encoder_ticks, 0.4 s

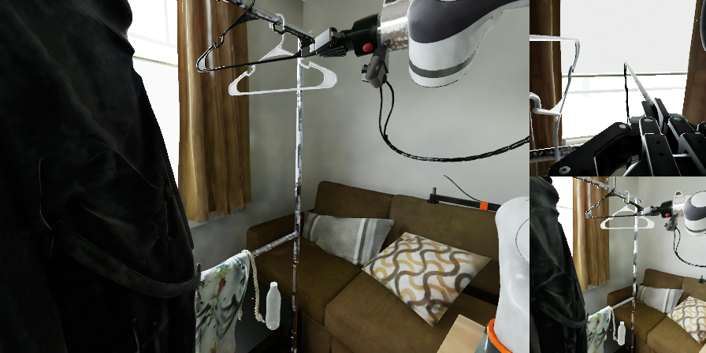R joints 26 -54 -6 -148 23 182 -31, 441 108 1024, 93 37 -5, -38 93 -2, 7. Camera 12 559 819, 79 -58 -18, -59 -81 -1
2344,1435,1977,363,2313,4114,1697,7

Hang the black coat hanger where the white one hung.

2270,1482,2105,375,2341,4140,1785,0
